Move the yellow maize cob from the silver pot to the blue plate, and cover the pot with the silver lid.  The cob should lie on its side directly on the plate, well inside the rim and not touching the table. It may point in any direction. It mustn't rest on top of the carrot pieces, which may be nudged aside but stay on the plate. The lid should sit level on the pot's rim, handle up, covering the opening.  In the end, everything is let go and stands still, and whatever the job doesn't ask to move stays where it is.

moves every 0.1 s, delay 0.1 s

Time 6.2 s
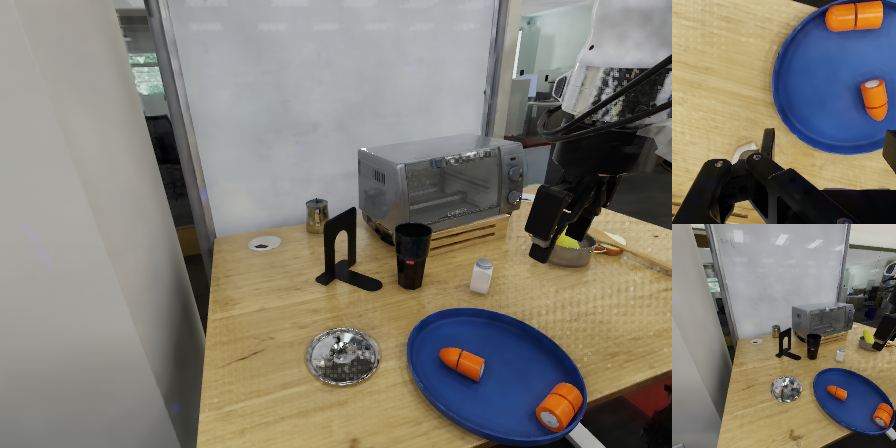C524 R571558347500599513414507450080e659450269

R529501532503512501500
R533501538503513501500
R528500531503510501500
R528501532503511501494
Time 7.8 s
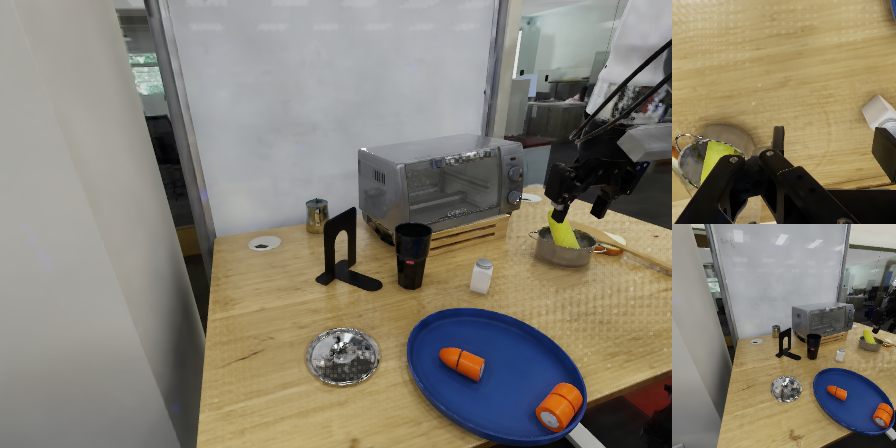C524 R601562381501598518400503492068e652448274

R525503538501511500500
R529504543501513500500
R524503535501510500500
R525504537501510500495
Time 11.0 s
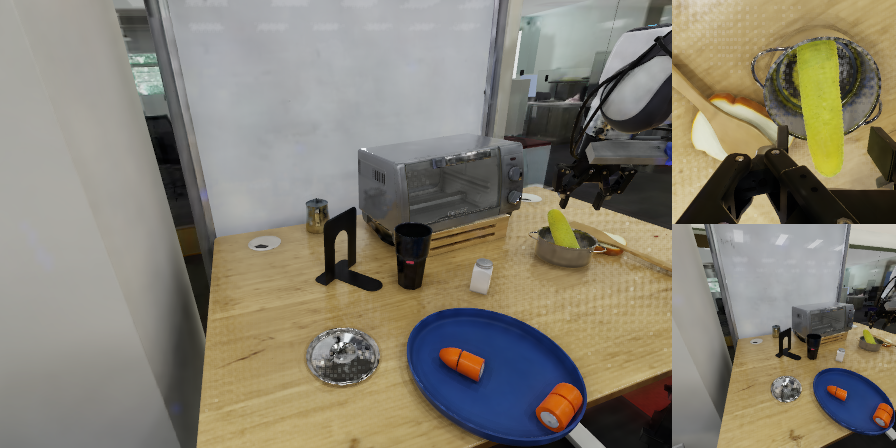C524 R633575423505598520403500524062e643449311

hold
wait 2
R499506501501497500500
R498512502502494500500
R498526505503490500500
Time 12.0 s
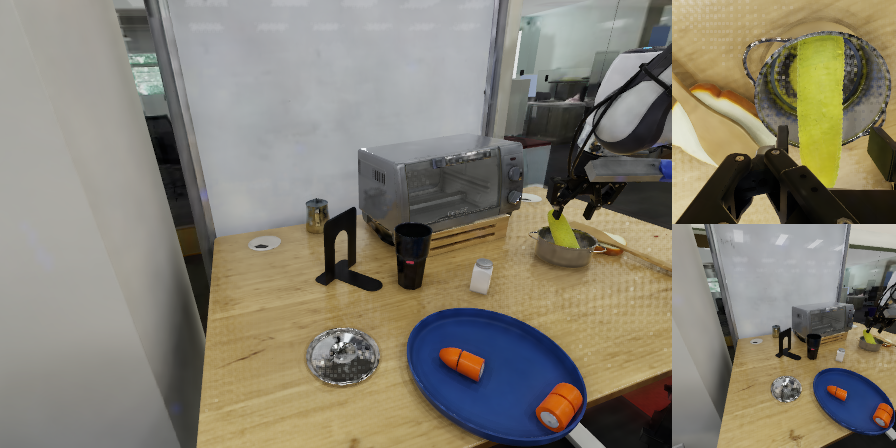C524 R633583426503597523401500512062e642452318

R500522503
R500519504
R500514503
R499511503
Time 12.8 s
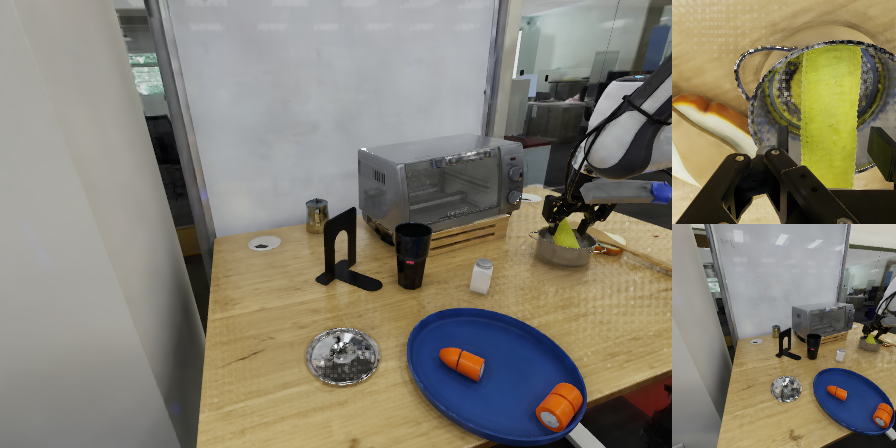C524 R633593427503597524400500510062e640456326

R499509503
R499506502
R499503502
R499501501
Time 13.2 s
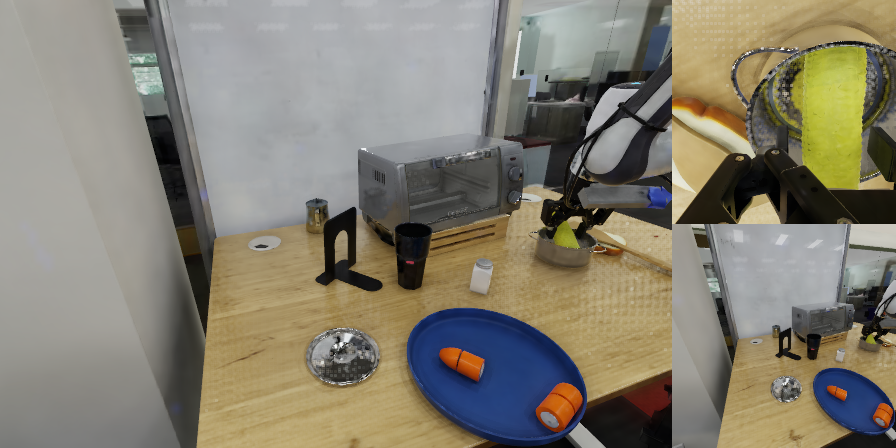C524 R633596428503597524400500510062e640457328

hold
hold
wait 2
R499500499500499500460
R499500499500499500460
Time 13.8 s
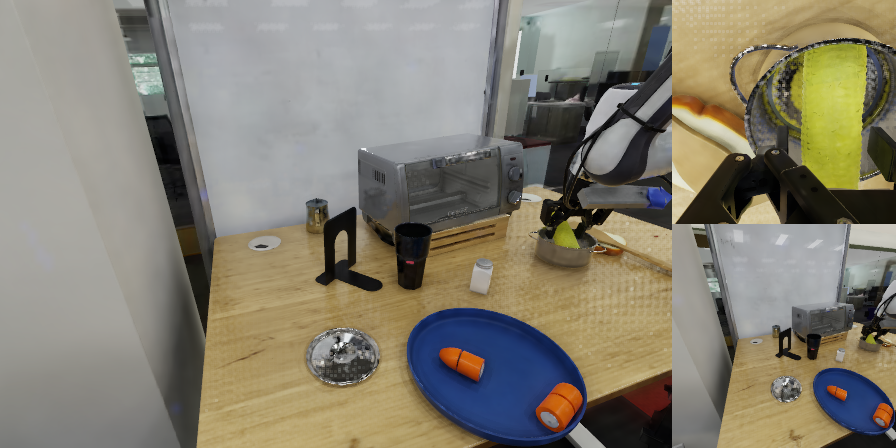C524 R633596428502597524400500509061e640457329

R500500499500500500460
R500500499500500500460
R500500499500500500460
R500500499500500500460
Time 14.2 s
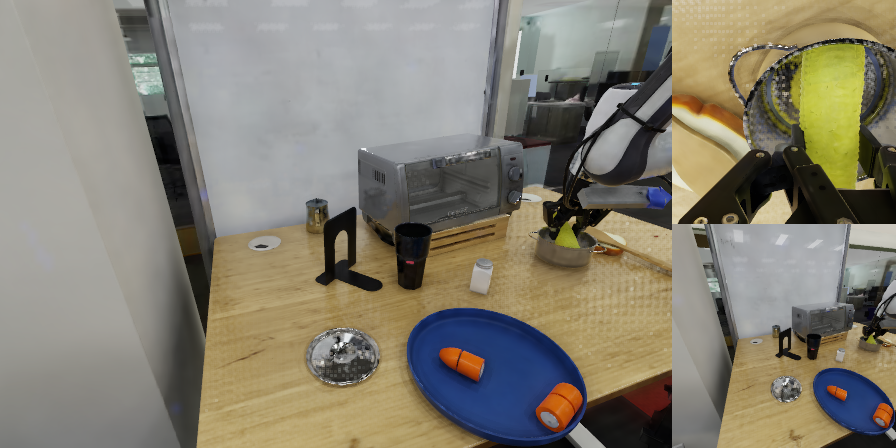C524 R633596428502597524400500509042e640457329

R500500499500500500460
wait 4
R500491501498500500490
R500481503497500500490
R500461506493500500490
R501442509491500501490
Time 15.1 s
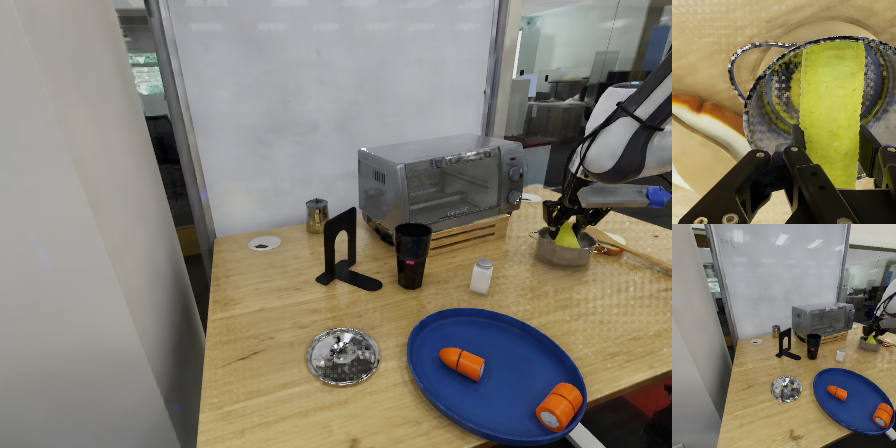C524 R633595429502597523400500509042e640456328

R491433497489502502490
R481433483488504502490
R472453467489505502490
R468472459491507502490
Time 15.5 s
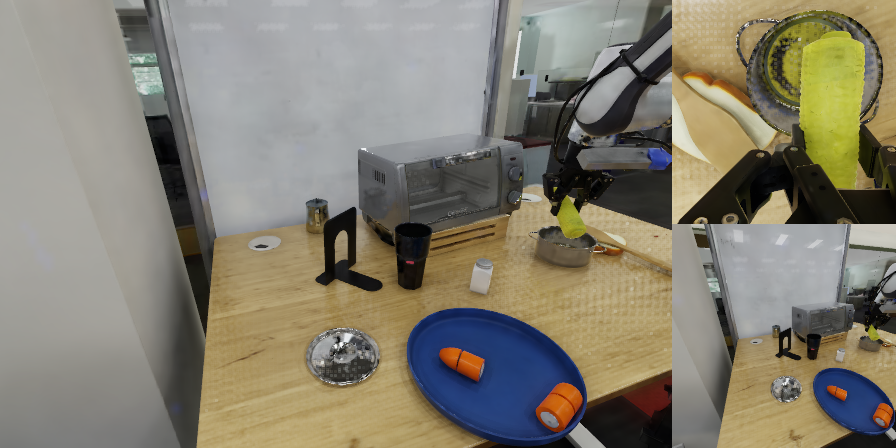C524 R630579429501599514401499511042e641453321

R468488454492508501490
R478496463494507501490
R480498461494507501490
R479496459495508501490
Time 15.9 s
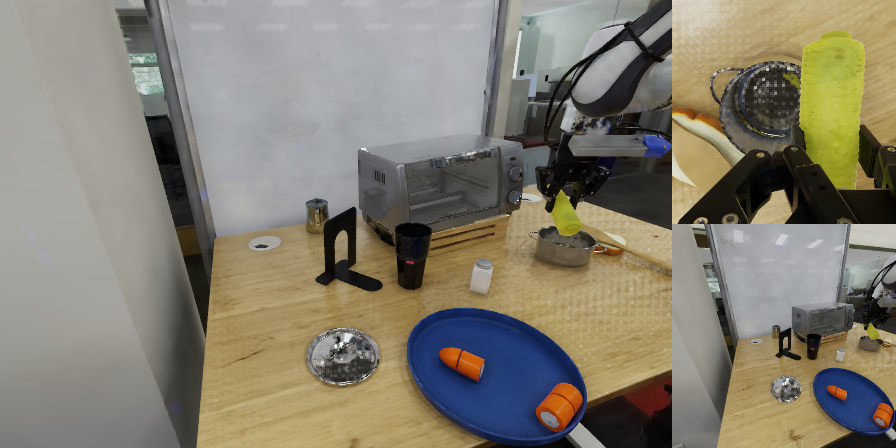C524 R621575420499600508401498515042e641450314

R475495455494508501490
R480493463496507500490
R479492461495507500490
R479492459495508501490
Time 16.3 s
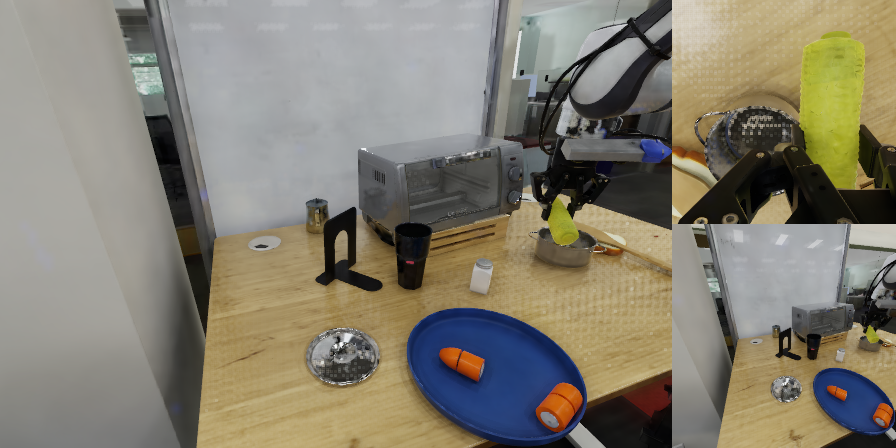C524 R614576411498600504402497520042e640449310

R476493454494508501490
R482493463496507501490
R481493462496507500490
R479493460495508500490
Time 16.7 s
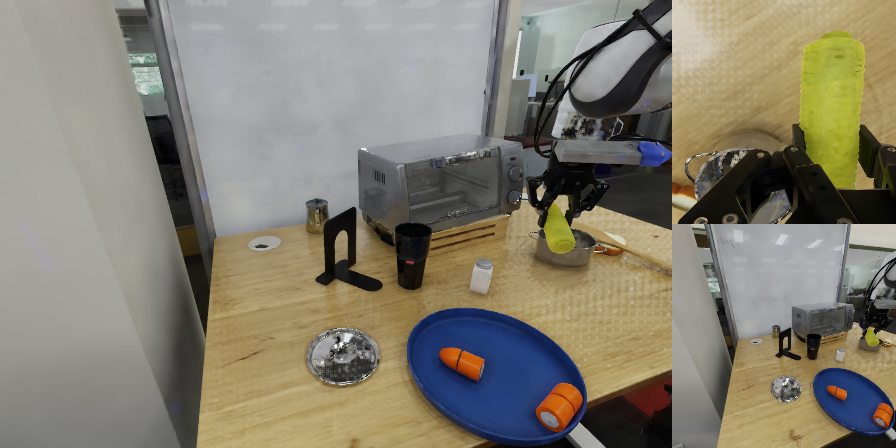C524 R607576402497600500403497525042e640448305

R475494455495509501490
R481493464496507501490
R481493462496507500490
R481493460495507500490
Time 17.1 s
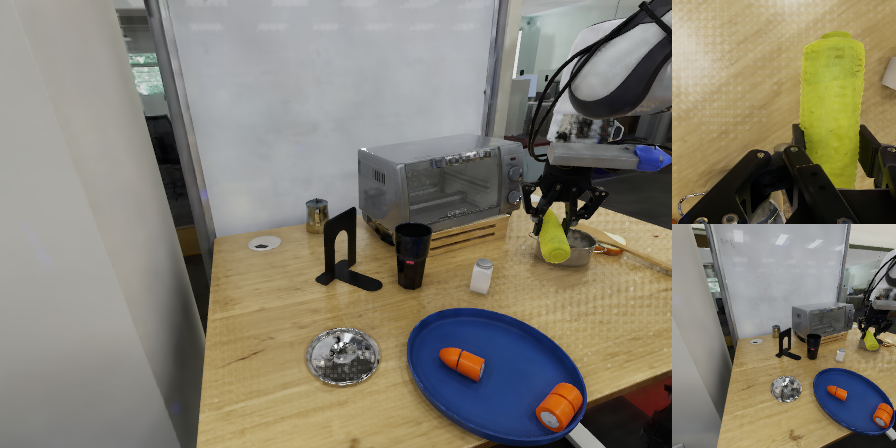C524 R599576392495600497405496530042e640447301

R476493455494508500490
R482493464496507500490
R481493463496507500490
R481493461496508501490
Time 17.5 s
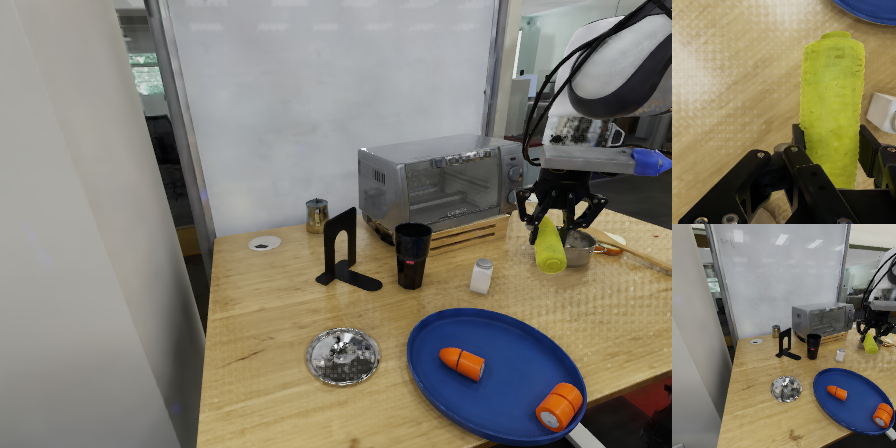C524 R593576384494600493406497535042e640447297

R477494456495509501490
R483493464496507500490
R482493463496507500490
R480493461495508500490
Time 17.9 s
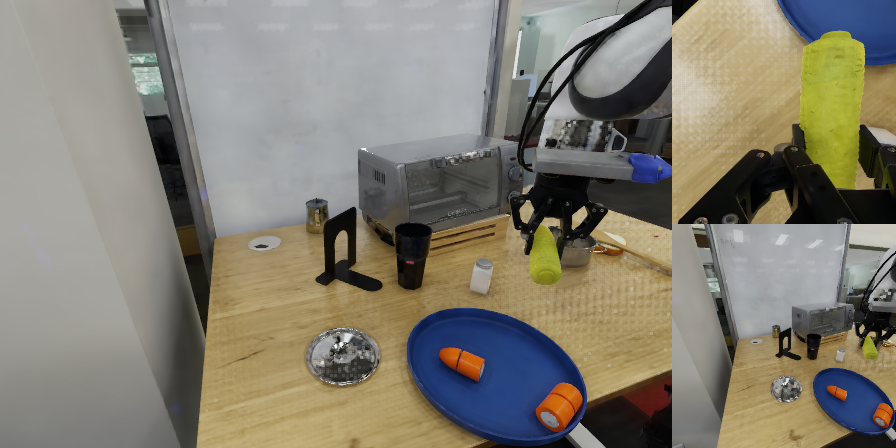C524 R586576375492599490408496540042e640447294

R476493456494508500490
R483493465495507500490
R482494464496507500490
R481495463496508500490
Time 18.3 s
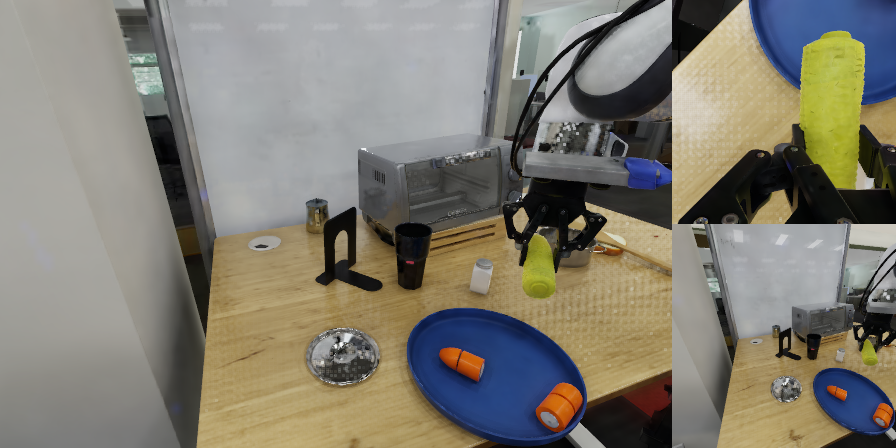C524 R578576366490599487410497544042e640447291

R477497457495508500490
R475502455495508500490
R474506455495508500490
R475510457495508501490
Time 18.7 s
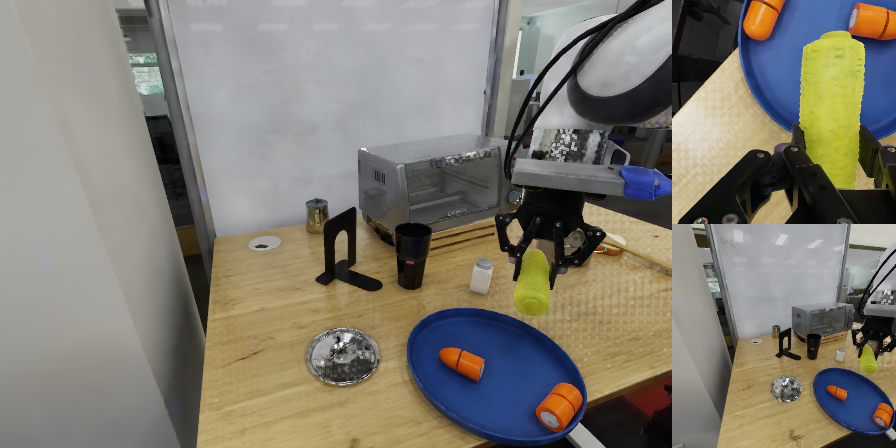C524 R571577355488598483413498549042e640447289

R483507471497507501490
R486514477498506500490
R489518483498505500490
R488521484498505500490
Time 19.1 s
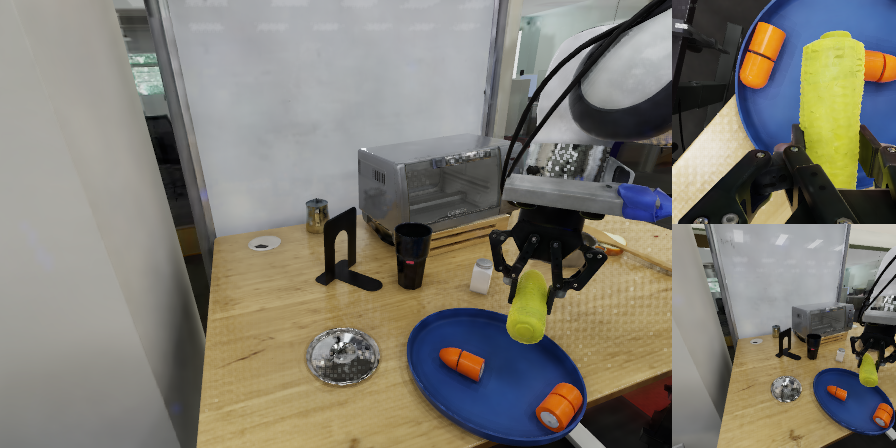C524 R565580346486597480415498553042e639447288

R488521485497505500490
R489518487498504499490
R492512490498504499490
R493509492499503499490
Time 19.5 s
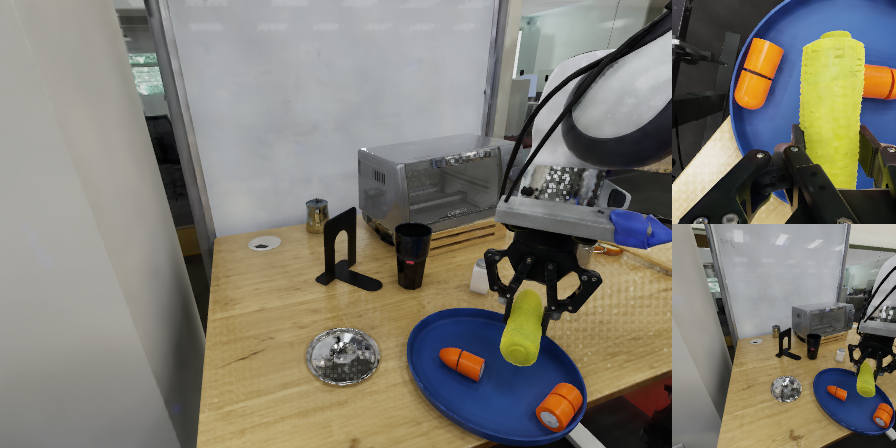C524 R563586342485597479416499555042e637447292

R493507492499503500490
R493507493499503500490
R493507492499503500490
R494508492499503500490
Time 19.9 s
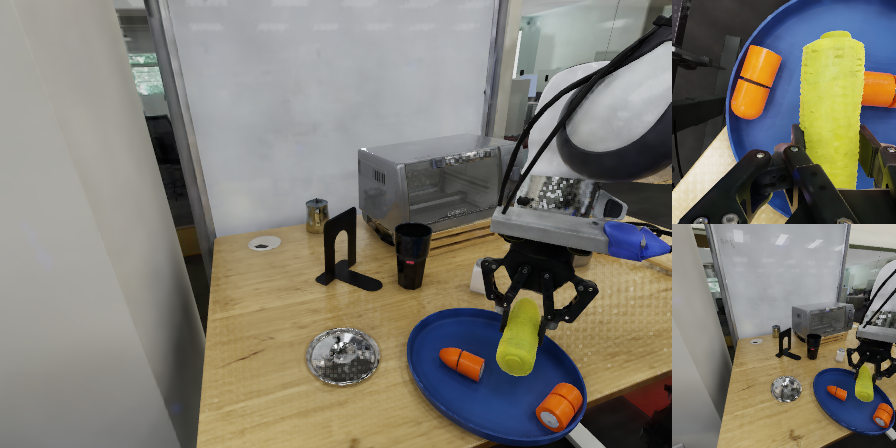C524 R562589341485596478417499555042e635447294

R494507492499503500490
R495505494
R496503495
R497501496
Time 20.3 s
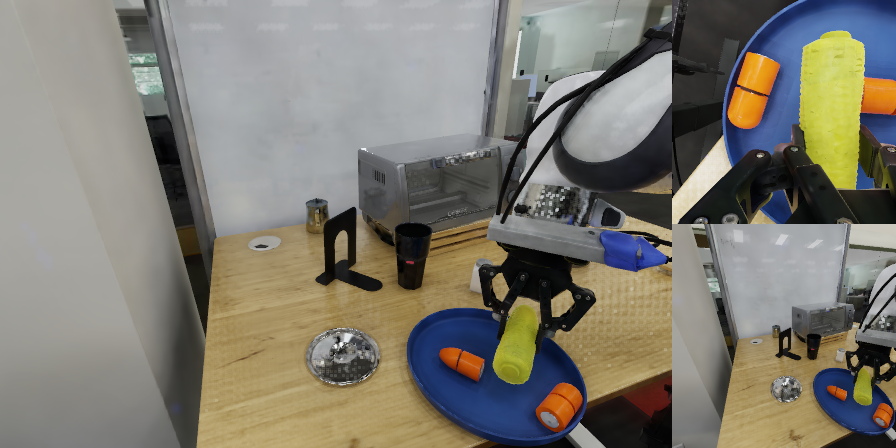C524 R561591340484596478417499556042e633448296

R498500496
R498499497
R498499497
R498499497
R499499498
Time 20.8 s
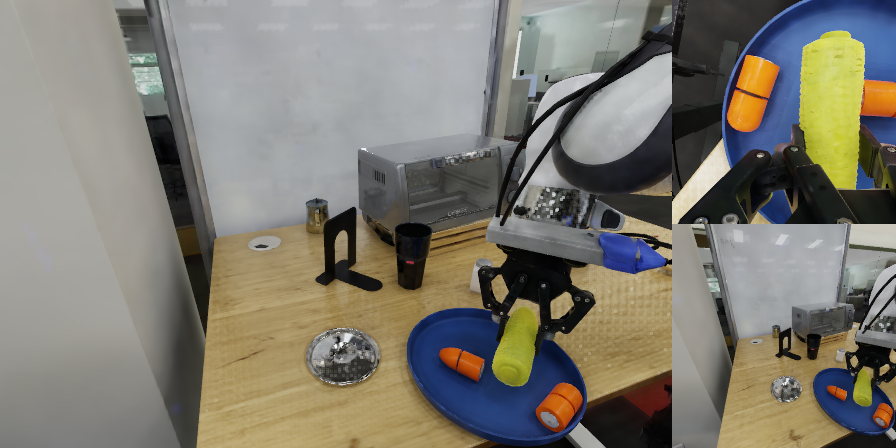C524 R560591339484596478418499557042e633448296

hold
hold
hold
hold
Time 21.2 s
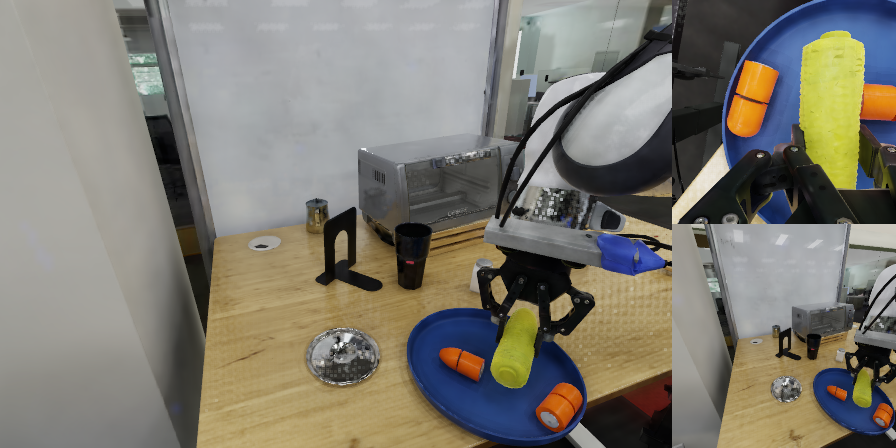C524 R560591339484596478418500558042e633448296

hold
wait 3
R500507499
R500515500
R499521500
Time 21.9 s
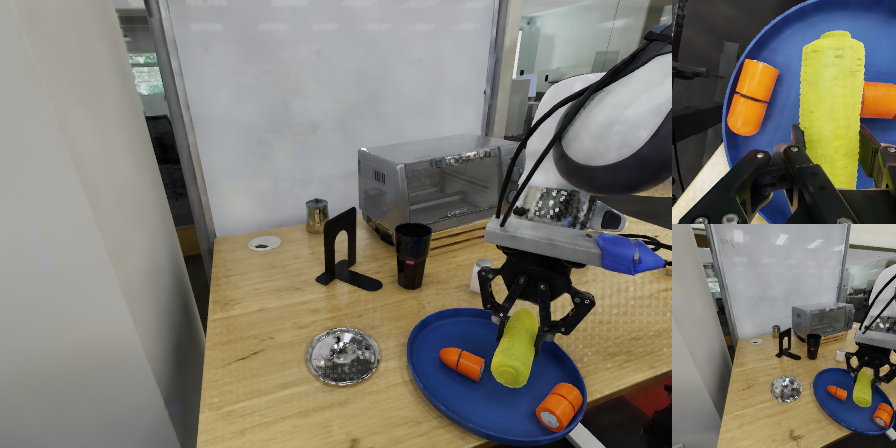C524 R560592339484596478419500558042e633448296

R499524500
R498523500
R497520500
R497514501
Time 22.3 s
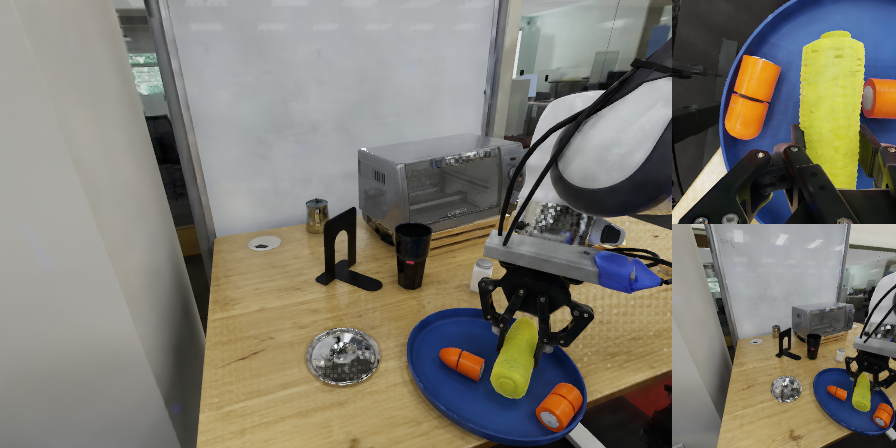C524 R561597339484596479419500559042e630449299

R496512501
R495511501
R495512501
R495513501
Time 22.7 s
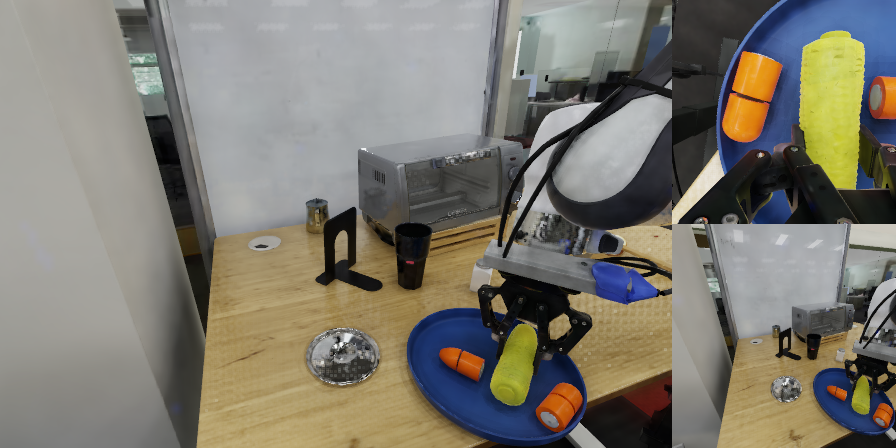C524 R561600339485596479419500559042e628449302

R495512501
R495509501
R495506501
R494504501
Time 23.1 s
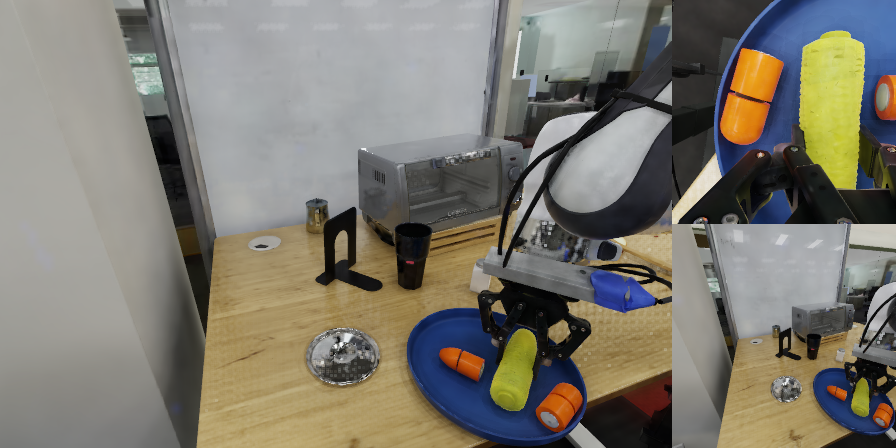C524 R561602338485596479419500559042e627450304

R494503501
R494503501
R494503501
R495502501
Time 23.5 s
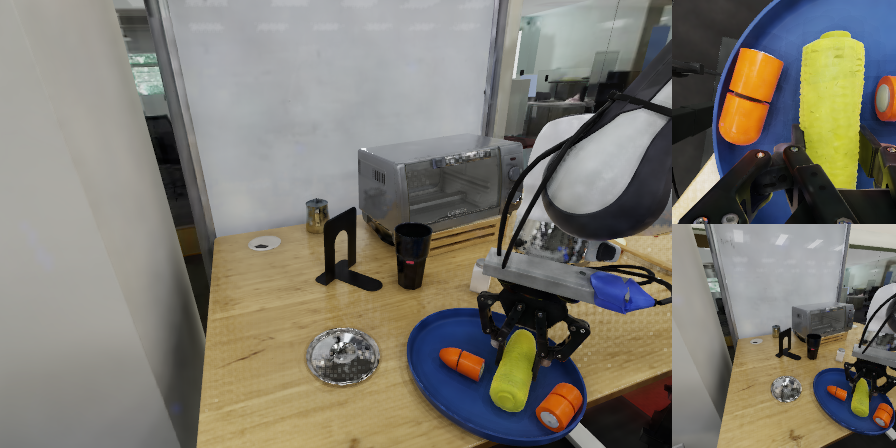C524 R561602339484596478419500558042e626450304

R496502501
R498501501
hold
hold
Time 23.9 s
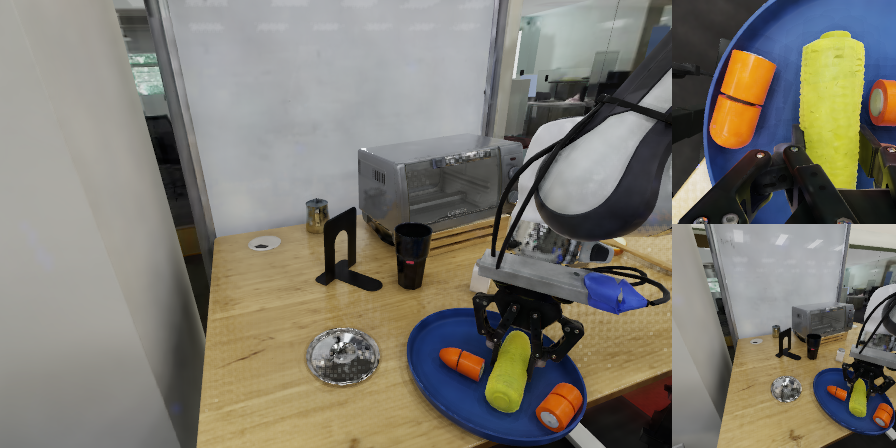C524 R559603339484596478418500558042e626451306

hold
hold
hold
hold
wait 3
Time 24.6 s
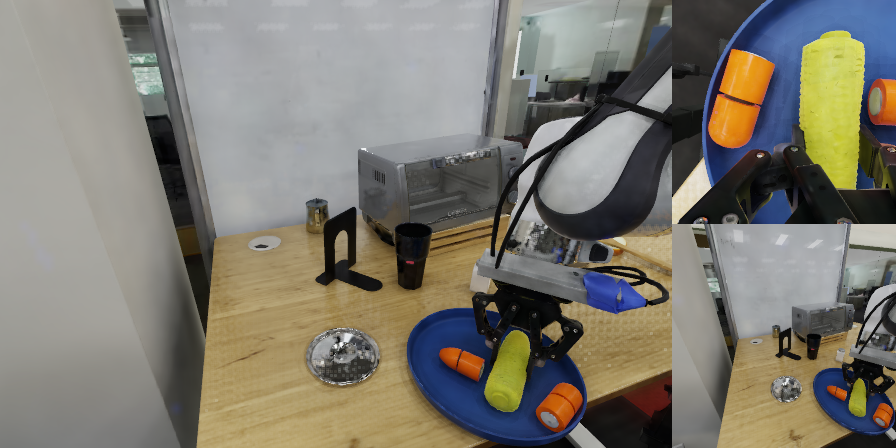C524 R559603339484596478418500558042e626451306

hold
hold
R501500499500500499517
R501500499500500499517
R501500499500500499517
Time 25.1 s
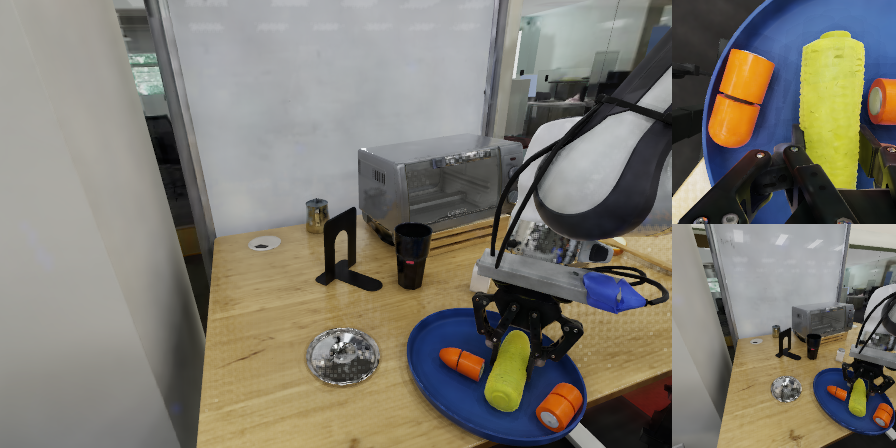C524 R559603339484596478418500558045e626451306

R501500499500500499511
hold
hold
hold
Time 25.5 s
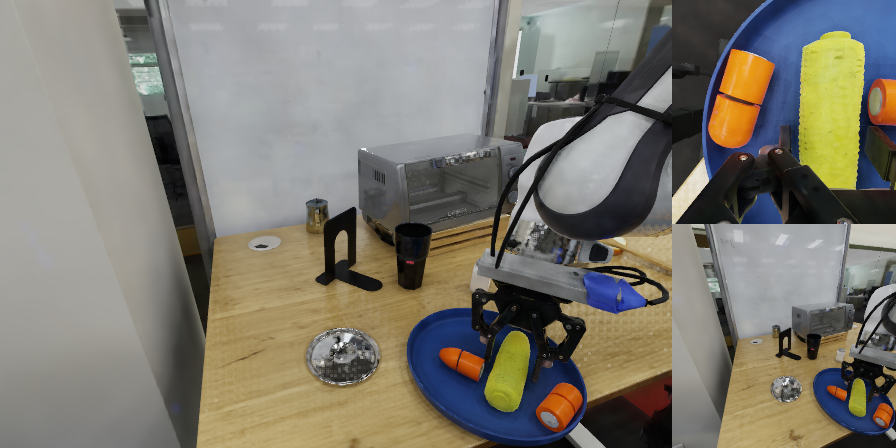C524 R559603339484596478418500558059e626451306

hold
hold
hold
hold
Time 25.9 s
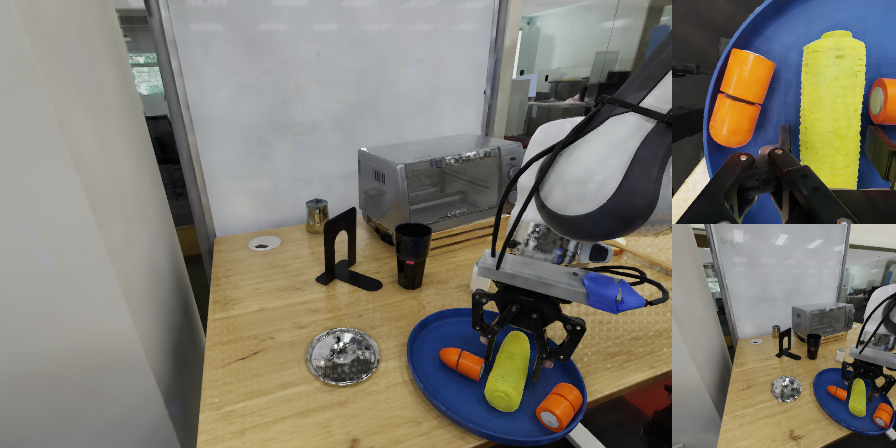C524 R560603339485596478418500558059e626451306

hold
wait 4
R500489499
R500479499
R497458501
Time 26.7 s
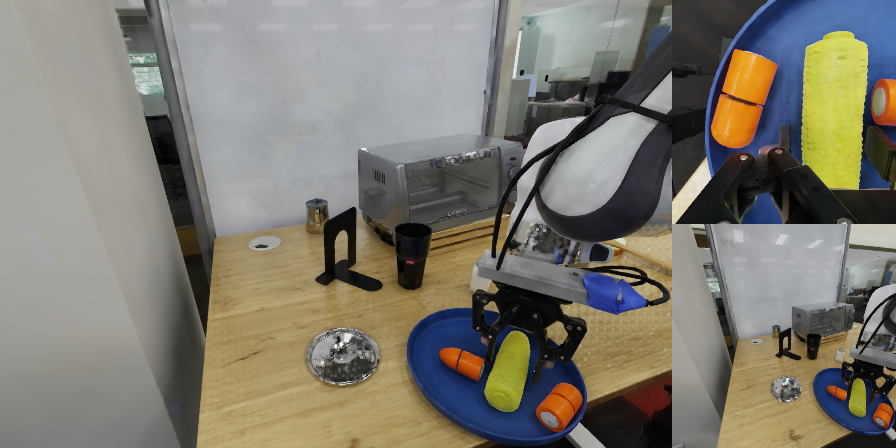C524 R560603338485596477418501558059e626450305

R493439503502501500500
R484427507504503499500
R476422509505504498500
R466439510506505498490
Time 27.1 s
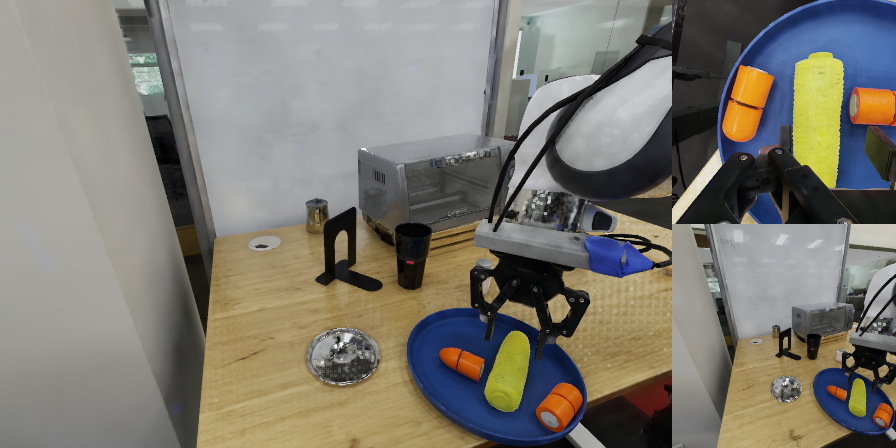C524 R557589339487597478419502558059e632448297

R458458510505505498490
R453475510505505497493
R450489510503504496491
R446497512502504496491
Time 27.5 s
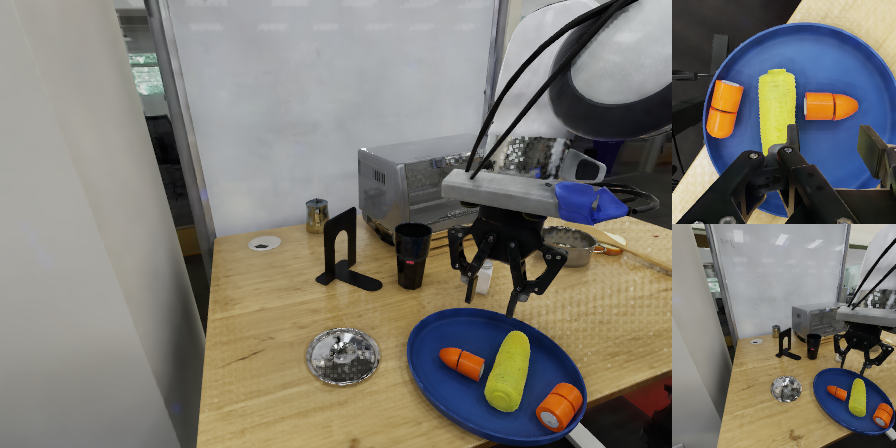C524 R547575341489598487422499562049e635447291

R443502513501504497491
R455504511500503498500
R453504510500504498492
R451503510501504498491
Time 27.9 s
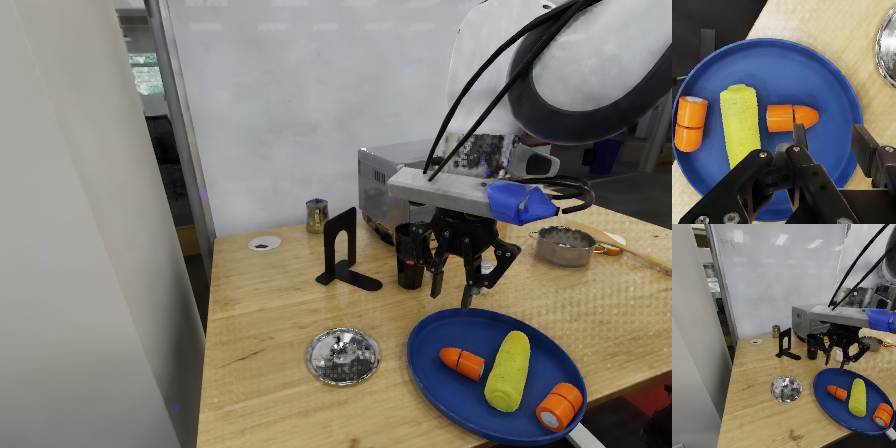C524 R535574344492599491424500565038e629449298

R445501510501504497494
R454501506500503498500
R452503507500503498492
R450506508501503498492
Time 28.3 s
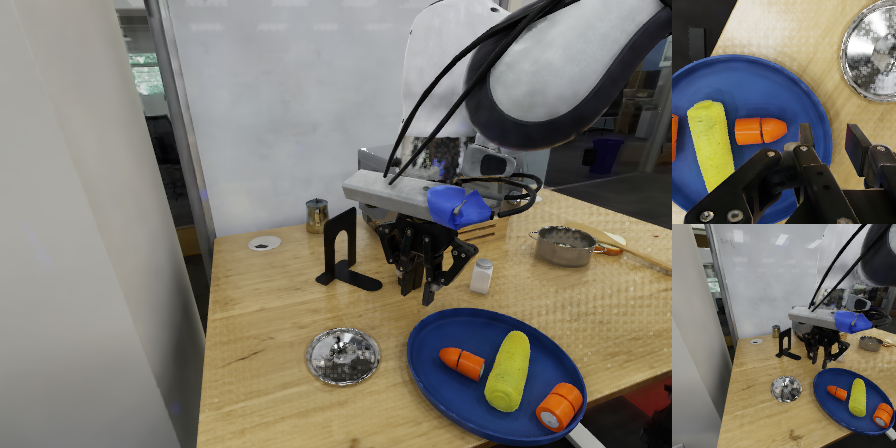C524 R523574347495600495427499569029e621452306

R445507510501503497494
R455507507500503498500
R458512507500503498496
R463516508500502498500
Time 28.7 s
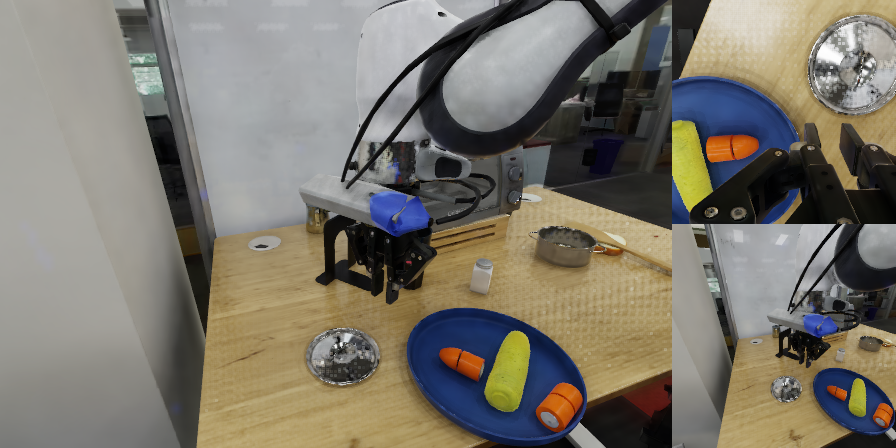C524 R513575349497600498429499571023e615456312

R465518508
R467518506500501498500
R471516505
R477512504
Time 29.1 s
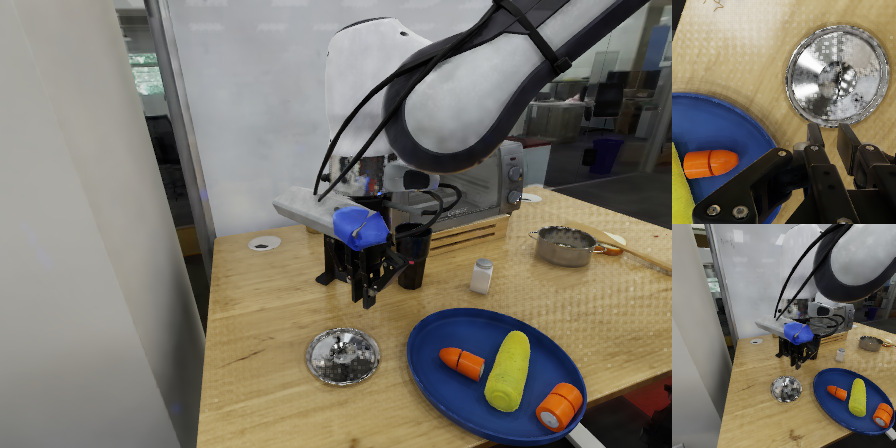C524 R506579351499600500431499572019e609461316

R481511503499501499500
R484510502
R486511502
R486512501
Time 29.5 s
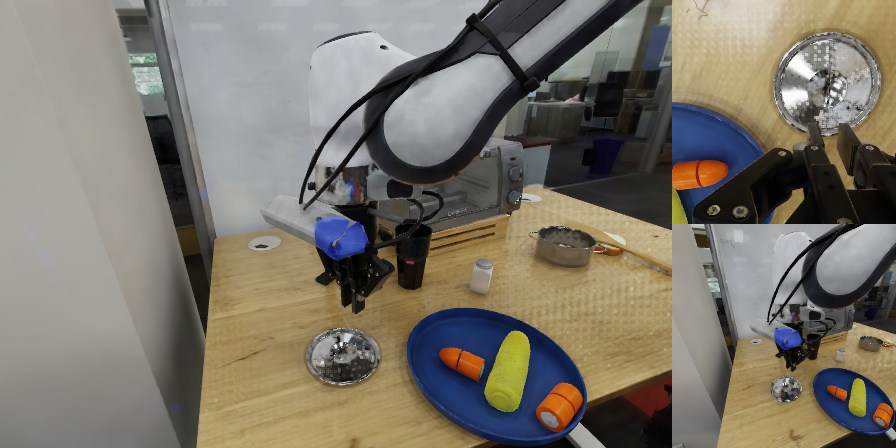C524 R502581352500600500432500573019e605464319

R486512501
R486512501
R488510501
R489507501
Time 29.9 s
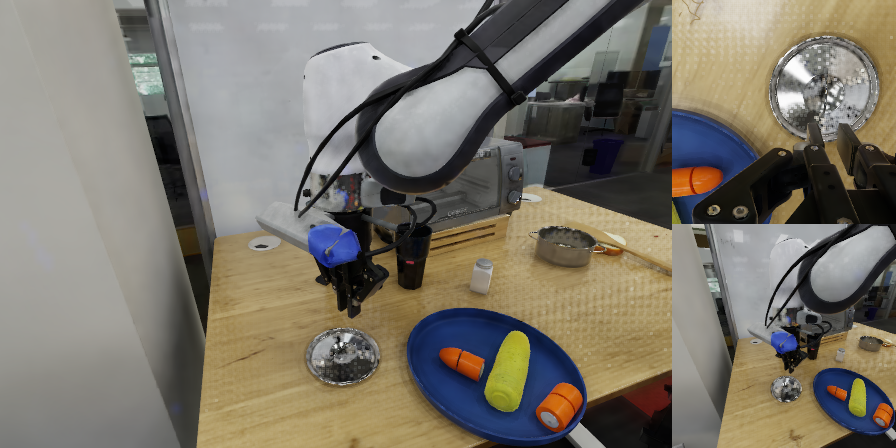C524 R501583352500600500432500573019e603465319

R491505500
R491504500
R492504500
R492504500
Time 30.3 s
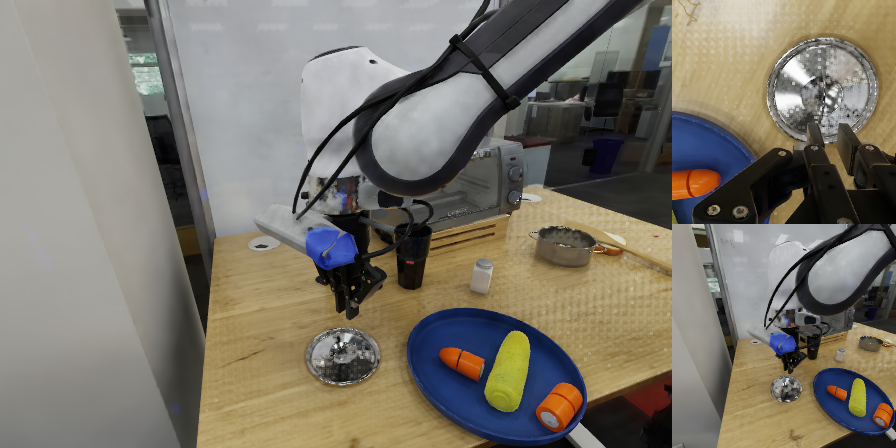C524 R500584352500600500432500573019e603466320

R493504499
R495503499
R497502500
hold
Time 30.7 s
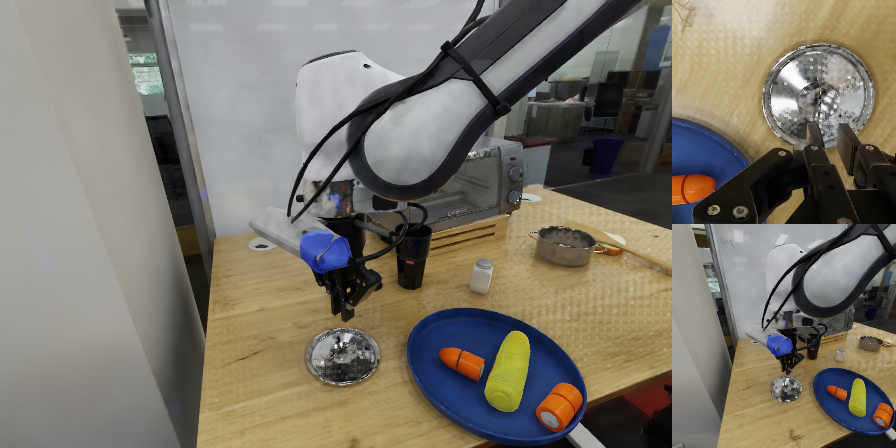C524 R498585352500600500432500573019e601467320

hold
R501498499
R502498499
R502499498
R502499498
R501499498
R501499498
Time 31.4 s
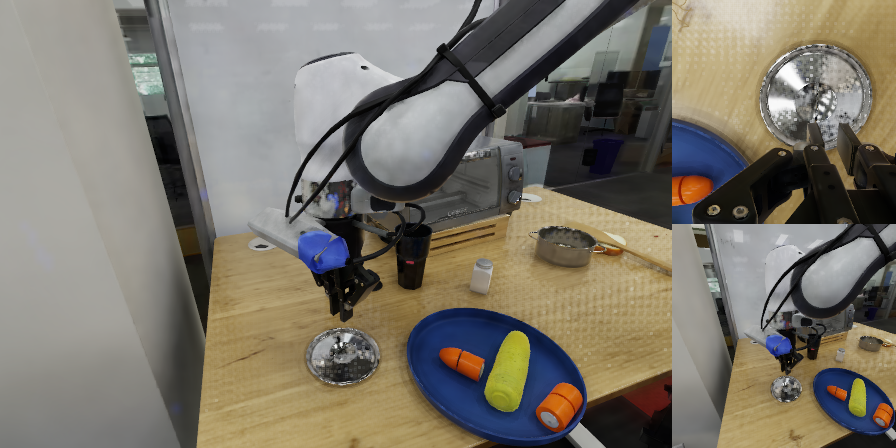C524 R498585352500600500432500573019e601468321

R501499498
R501499498
R501507499
R501515500
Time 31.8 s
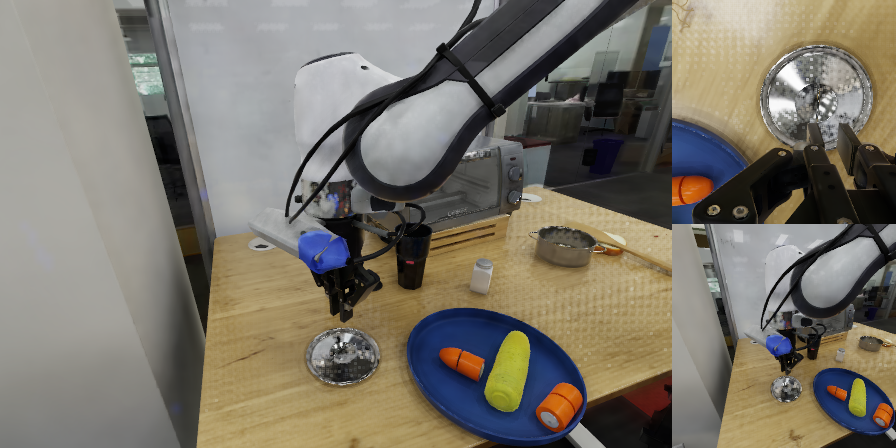C524 R498585352500600499431500573019e601468321

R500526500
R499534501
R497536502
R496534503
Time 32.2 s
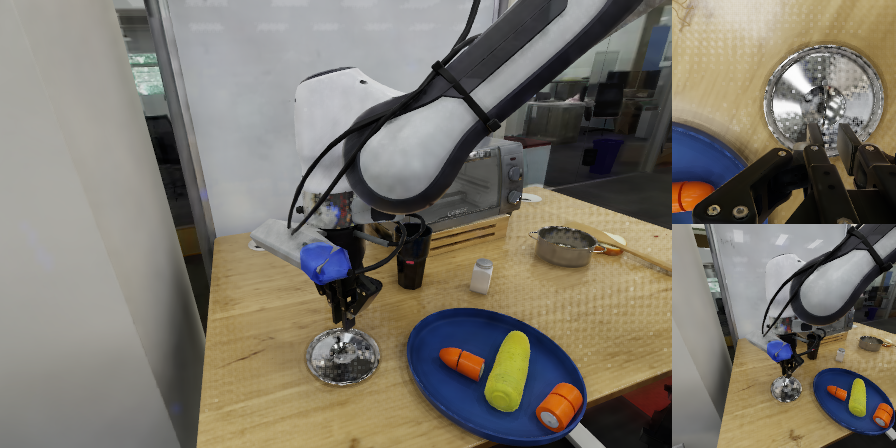C524 R499590351502600498431503573019e599469322

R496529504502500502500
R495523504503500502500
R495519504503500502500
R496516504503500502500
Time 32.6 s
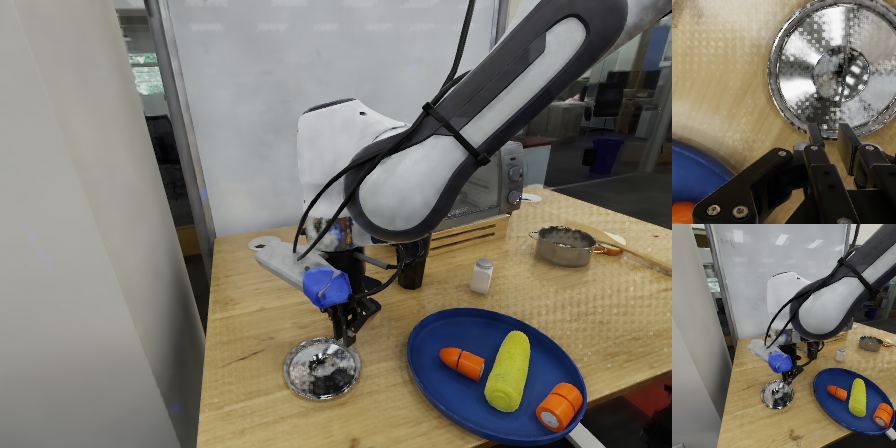C524 R499598351502600497431503573019e597472323

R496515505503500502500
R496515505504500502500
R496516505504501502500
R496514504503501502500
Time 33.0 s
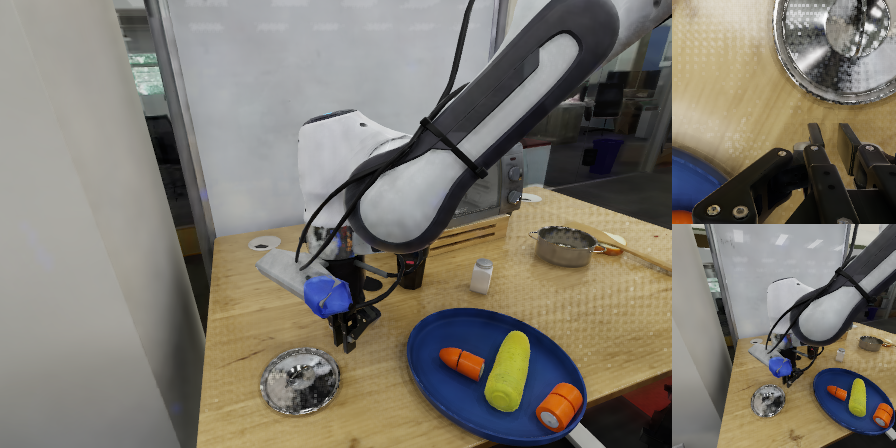C524 R499600351502600497431503572019e596474324

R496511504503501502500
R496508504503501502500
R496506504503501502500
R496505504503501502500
